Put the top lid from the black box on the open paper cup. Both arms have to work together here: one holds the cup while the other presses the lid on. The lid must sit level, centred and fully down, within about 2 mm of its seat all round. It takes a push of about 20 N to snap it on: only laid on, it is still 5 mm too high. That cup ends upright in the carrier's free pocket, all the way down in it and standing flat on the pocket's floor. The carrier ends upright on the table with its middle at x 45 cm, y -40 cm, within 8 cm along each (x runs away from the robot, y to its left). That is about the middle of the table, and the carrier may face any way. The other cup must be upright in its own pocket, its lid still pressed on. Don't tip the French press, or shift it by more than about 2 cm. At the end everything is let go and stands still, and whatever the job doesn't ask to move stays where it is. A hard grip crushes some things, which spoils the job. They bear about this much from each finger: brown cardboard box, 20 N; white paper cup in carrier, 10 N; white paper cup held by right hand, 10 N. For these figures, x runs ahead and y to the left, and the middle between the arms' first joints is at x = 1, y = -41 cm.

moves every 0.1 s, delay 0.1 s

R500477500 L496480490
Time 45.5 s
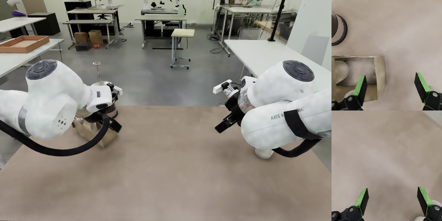C536 R556615386484586549579481559083e600505261 L448618387519588544583509446083e396507266

R500455500 L492461480
R503442499 L488447472
R505448499498499500500 L488451473
R514461507497498499500 L492455482
R521464511495497499500 L495452487
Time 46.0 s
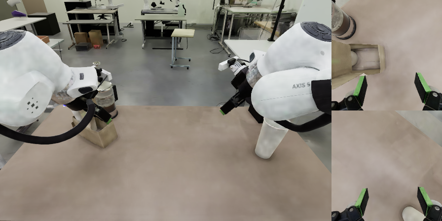C536 R558593386484586548578481559083e605506250 L444598378519588544583509446083e388510246

R527474513494496499500 L495456495
R527482512494495499500 L495464500
R526488513495496499500 L496472504
R526489515495496500500 L490477508498500500500
R526487514494496500500 L483482511
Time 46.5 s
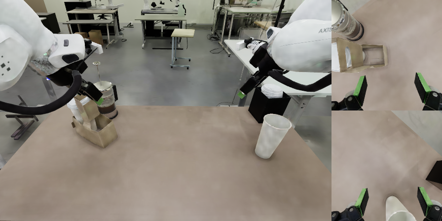C536 R572581393483590539574485566083e608506252 L442578376519588544584509446083e384514238

R529487515494495499500 L479485515497500499500
R516492510497497499500 L490491509
R516493509497498500500 L487493511498501499500
R521492510495496499500 L480495516498501499500
R532486516494495499500 L471494522497500498500
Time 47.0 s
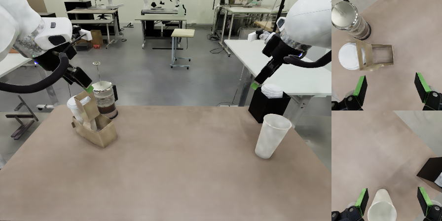C536 R584577398482593531570490571083e608505259 L433572383520589541584506446083e384512241

R518490512496497500500 L484495514
R515493509496498500500 L487495512498501499500
R522491510496496499500 L480495515497501498500
R531487515495496499500 L472494521496500498500
R519492511496498500500 L484495514
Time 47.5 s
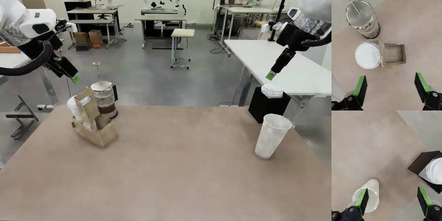C536 R598571404482596522565495576083e607505268 L421570392522590536584501446083e384510249

R511494507497498499500 L499497504
R512493506498497499500 L503499499
R516493507497498499500
R512495507497499500500
R507497505
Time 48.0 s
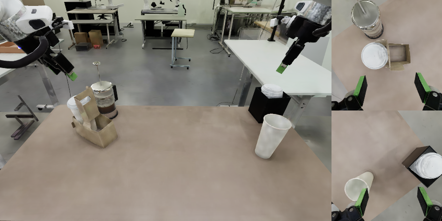C536 R605568408483597516562498578083e605506276 L419569394522591535584500446083e385509252

R507496503499498500500
R507496502
R506497504498499500500
R506498504
R506497504
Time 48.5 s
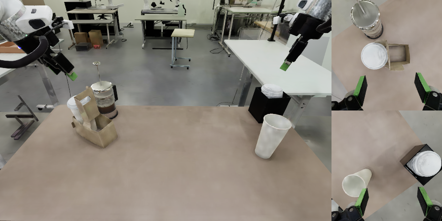C536 R609567409483598514561500579083e605507280 L419569394523591535584500446083e385509252

R504497502
hold
hold
hold
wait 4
R508509507498498498500 L503513506500499500460
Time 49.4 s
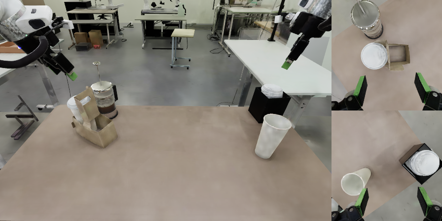C536 R610566410482598513560500580083e604507283 L419569394523591535584500446083e385509253

R515518513497496497500 L506526513500498500460
R520524519497496495500 L509535519500498500460
R512514512499498497500 L506521514500499500460
R512511511499498497500 L502505504500500500465
R518516513498496496500 L499497499500500500476
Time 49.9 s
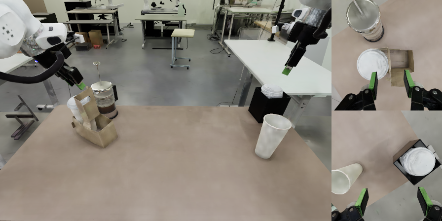C536 R617574416487599509556500583083e603510293 L422580400522591536585500448044e387508259

R522525518497496495500 L499499499500500500486
R520524520497496495500
R518518517498496496500
R519517515498497497500
R511513510
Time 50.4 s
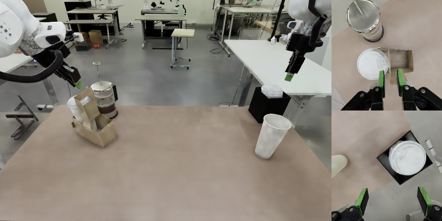C536 R627586424494600503550500587083e602516305 L422579399522591536585500448025e387508258

R508509508499498498500
R508506507499498497500
R510509508499499497500
R508510508499499498500
R506505505
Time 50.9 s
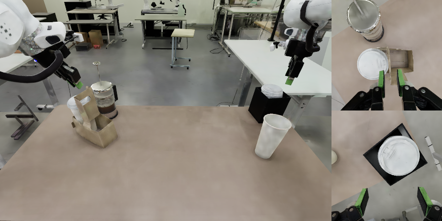C536 R632592428498600501547500588083e602520312 L422579399522591536585500448025e387508258

R505503504500499499500
R504504503
R503505504499499499500
R504505505
R504503504499499499500
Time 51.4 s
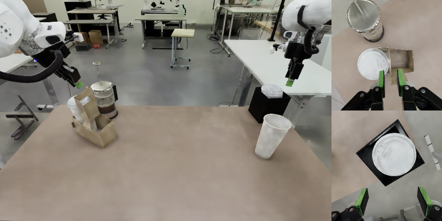C536 R635594430500600500546500589083e602523314 L422579399522591536585500448025e387508259

R502501502
hold
hold
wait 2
R498512502 L503511504
R495523503500499500500 L507521509500502500500
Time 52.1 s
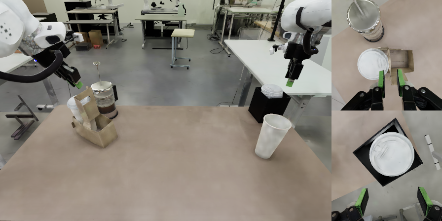C536 R635595431500600499545501589083e602524316 L422580399522591536585500448025e387508259

R494529505 L508527510
R495524505501499499500 L506523507
R495514503 L501518501
R495510502 L501518499
R495505502 L501512500500500499479
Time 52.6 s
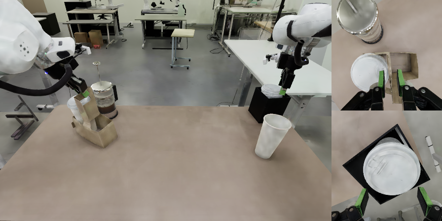C536 R633606433501600499544501590083e601525318 L423591402522591535584500446025e389507265

R495502503 L502504501500500499479
R494500503 L501498501500500500482
R494500504 L501499499500500500493
R495500503500500500494
R497500502500500500494
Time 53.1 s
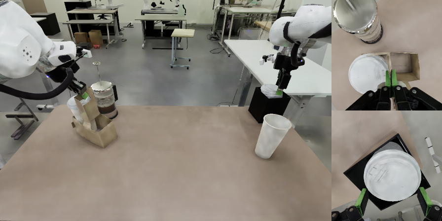C536 R630607434501600499544500590082e601526318 L424593403522591535584500446004e390507266

hold
R499501501
R500487500
R501473500
R498469486
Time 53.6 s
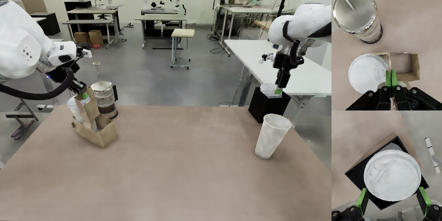C536 R629604435501600500544500590081e601525318 L424593402522591535584500446004e389507266

R494477473500501500490
R494492479
R494497479500501500490
R495500474500502499490
R490496464500502499490
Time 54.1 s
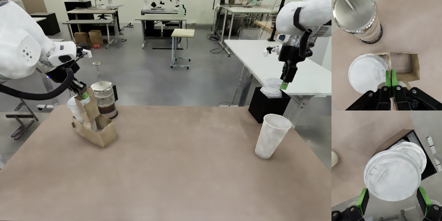C536 R627596425500600499545501589081e601518308 L424593402522591535584500446004e389507266

R492494474
R494497476500501500490
R494501473500502500490
R490497465
R493495474
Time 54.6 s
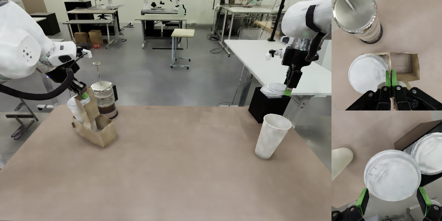C536 R622593410500600499548501588081e602511294 L424593402522591535584500446004e389507266

R496498481501502500490
R495501485
R494499483
R496497485
R497500489
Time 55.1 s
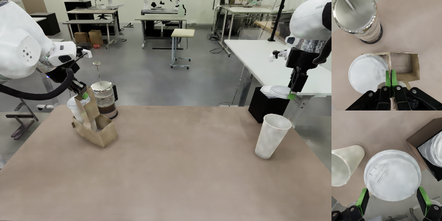C536 R619591400500600499549501587081e604507282 L424593402522591535584500446004e389507266

R497501492
R497500492500501499490
R498499492
R498500492
R498500492
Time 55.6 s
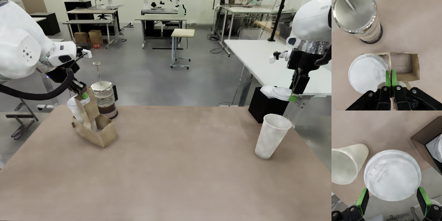C536 R618591396501600499550500587081e605506278 L424593402522591535584500446004e389507266

R499500494
R499500497
hold
hold
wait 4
R493503487 L500500500500500500514
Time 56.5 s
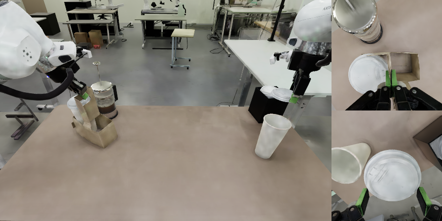C536 R617591394501600499550500587081e606506275 L424593402522591535584500446004e389507266

R485507474 L500500500500500500506
R481508467
R489505480 L500500501500500500494
R490506482 L500500501500500500494
R486508477 L500500501500500500494
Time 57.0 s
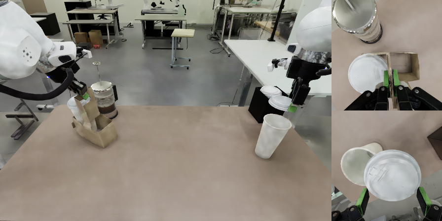C536 R611594383501600499550500587081e608505264 L424593402522591535584500446010e389507266

R481508467 L500500501500500500494
R489504478
R493508486
R492514488
R493516490 L502489500
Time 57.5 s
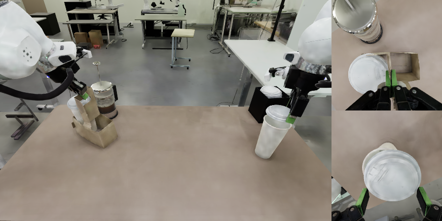C536 R604598372501600499550501587081e610506255 L424593402522591535584500446004e390507265

R498512496 L503478499
R502509501 L517480493
R501509501 L528490489
R501505501 L525500492
R501502501 L522500493
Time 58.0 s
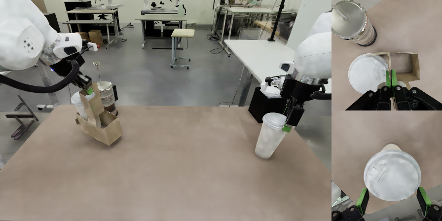C536 R603603370501600500550500587081e610506255 L432587400523591535584500446004e390507263

L525500491
L531500489
R501501500500500500514 L530499490
L528499491
L529499490
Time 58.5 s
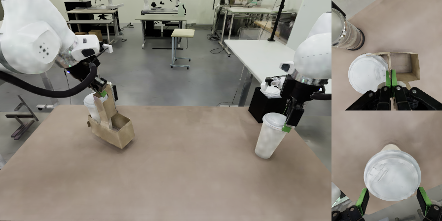C536 R603604371501600500550500587082e610506255 L446587395522591535584500446004e391507263

L529500490
L529501491
L530500491
R505499497 L530500492
R511498494 L529499492
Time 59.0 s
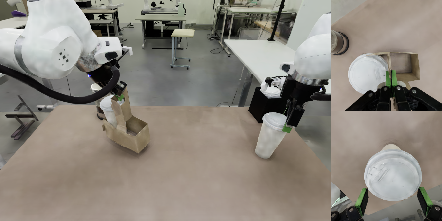C536 R604604370501600500550500587083e610506254 L462587390523591535584500446004e394507263

R512498492500500501500 L530500491
R508501494502500506500 L530500492
R504504497505500509500 L529499492
R503504498505500509500 L529499492
R500504496506500510500 L529499491
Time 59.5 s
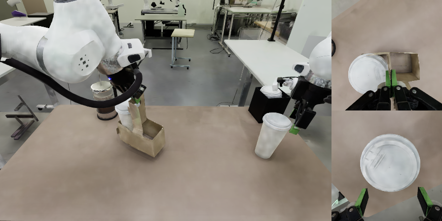C536 R608604368493600504550500586083e613507250 L477587385523591535584500446004e397507265

R499505499506500513500 L530500491
R500506499506500512500 L530500491
R500506498507500512500 L530501492
R497505499508500514500 L529502492
R500505498506500512500 L524501492
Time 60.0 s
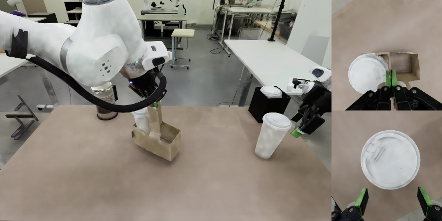C536 R609607368473595516550500586083e618509244 L493587380523591535584500446004e401507268

R500505499506499512500 L512508496
R497504501508499514500 L502514501
R500508499510500518500 L502516500
R501507497510500518500 L502512500
R499506499510500518500 L499504500
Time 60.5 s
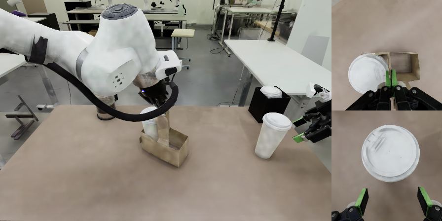C536 R610610367450582529550500586083e627513239 L498593378522591535584500446004e404507271

R500506500509500518500
R500507500509500518500 L500500500501500500521
R501506500510499517500 L500500500501500500521
R500506500510499517500 L500500500500500500518
R501505500510500518500 L499500499500500500508
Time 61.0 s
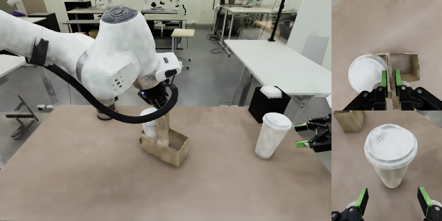C536 R611613367429557541550500587083e642522236 L498593378523591536584500446020e404507271

R501505500509500516500 L499487499
R501504500507500514500 L499478499
R500503500505499511500 L499475498
R500501501503499506500 L499488499
R500501501503500505500 L500493500
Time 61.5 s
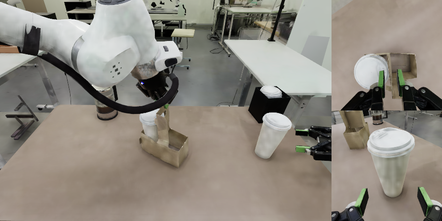C536 R612616366418533547550501587083e656533234 L498586378522591536584501446025e403507269

R499501500503500505500 L500491500
R500501500503500507500 L500488499
R500500500503500505500 L499490498
R500500500502499504500 L499493498
R499501500502499504500e505504503 L499493499
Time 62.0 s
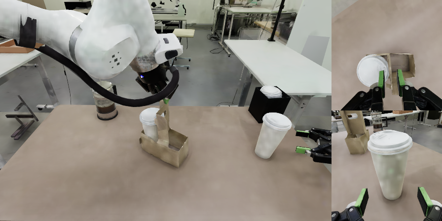C536 R612617366416524549550500587083e660539233 L498581378522591536584501446025e403507268

R500501500502500504500e506506503 L500492499
R500501501502500504500 L500492498
R499500500501500503500 L500495498
L499499498
hold
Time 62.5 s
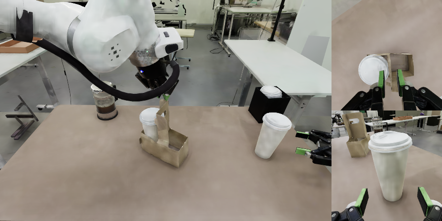C536 R612617366415518549550501586083e662541234 L498578378522591536584501446025e402507268

hold
hold
hold
hold
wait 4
R488503506 L504498490499504500476
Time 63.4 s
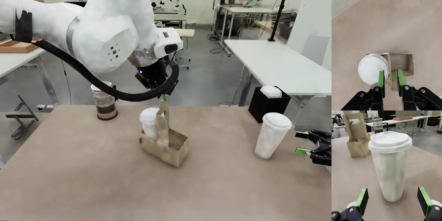C536 R612617366415518549550501587083e663541234 L498578378523591536584500446025e402507268

R476506512 L509497480499507501476
R471507516 L511496475498508501480
R476505515 L510497477499508501490
R482501512 L509498478499508501500
R482501510 L509498477499508501500
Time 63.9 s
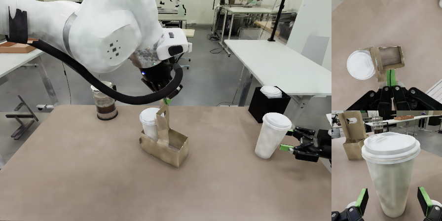C536 R601619372414518548549501587083e667545241 L503577368525592531576500435000e400507265

R482501509 L510497476498508501500
R484501509 L510497477498508501500
R488500507 L510497477499508502500
R490500506 L510497477499508501500
R495500503 L511497477499508501500
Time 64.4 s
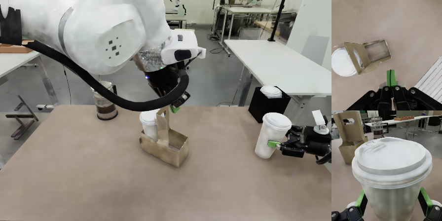C536 R593619376414518549550501587083e671548247 L508576355527593524565501424000e398507262

L510497478499508501500
R501500500501500500495 L510497477499508501500
R501500500501500500495 L510497478499508501500
L506498488499504501500
L502499497
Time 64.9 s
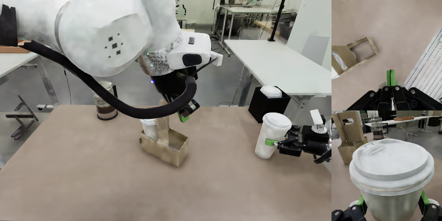C536 R592619377414518549550501587078e671548247 L512574343529594518554500416000e396507260

L500500502
R500493499
R500486499
R500487499
R500491498
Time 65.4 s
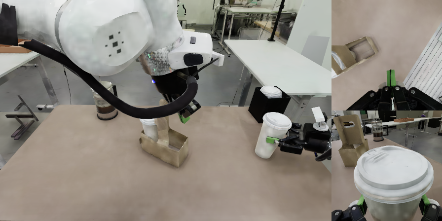C536 R593616377414517549550500587078e671548246 L512574343529594518554500416000e396507260

R499493499
R500491500
R500492499
R500493498
R500493498
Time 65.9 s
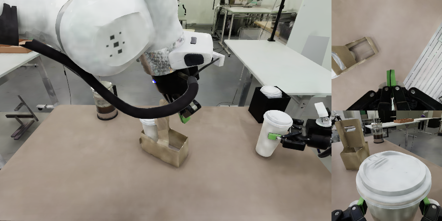C536 R593611377414517549550500587078e669546244 L513574343529594518554500416000e396507260

R500494499
R499496499
hold
hold
hold
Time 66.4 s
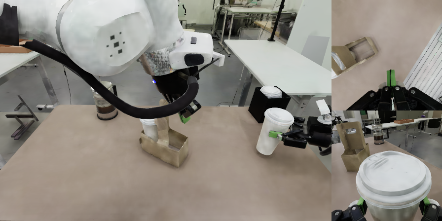C536 R593609377414517549550500587078e668545243 L513574343529594518554500416000e396507260

hold
hold
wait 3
R486500496500497500500
R471500492500494500500
R470500493499494499500
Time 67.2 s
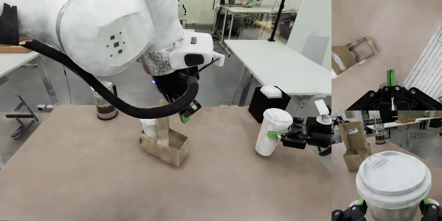C536 R589609375413517546547501588078e668545244 L513574343529594518554500416000e397507261

R473500495500494499500 L509503506499500502500
R471499492500493500500 L519506513498500503500
R473500492500494500500 L521506514497500503500
R473500494500495500500 L519505514498500503500
R471498493500494500500 L518503512498500504500
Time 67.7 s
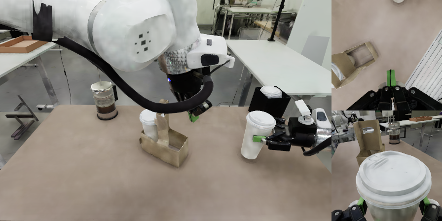C536 R573609371408518535536501593078e670544251 L519577348525595516554500416000e404507269

R472499493500494500500 L518504511498500503500
R473500495500494500500 L519506514497500503500
R470499493501494501500 L518505514498500504500
R473499494501494501500 L518503511498500504500
R472500495500495500500 L519505511498500503500
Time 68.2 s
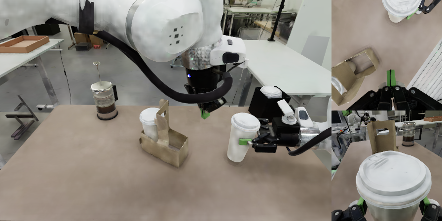C536 R558608367405518524524501597078e671544261 L529580354520597512554500416000e414509280

R471499493500494500500 L517505511498500503500
R473499494500494500500 L515504510498500503500
R472499495500494500500 L513507507
R475499496500495501500 L508507505499500502500
R474500494500495501500 L506507503
